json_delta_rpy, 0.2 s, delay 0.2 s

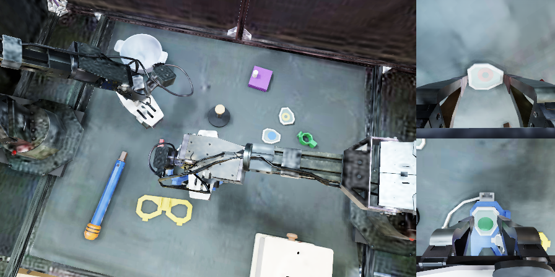R -2 -9 69, 1 -20 -98, -100 -7 0, 33. L 118 216 16, 0 0 -100, -56 -83 0, 49. Camera -101 -10 727, 26 5 -96, 21 -98 1

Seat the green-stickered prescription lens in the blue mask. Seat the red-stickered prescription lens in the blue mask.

{"right": {"position": {"x": -0.6, "y": 0.7, "z": 0.5}, "grip": 0.00}, "left": {"grip": 0.11}}
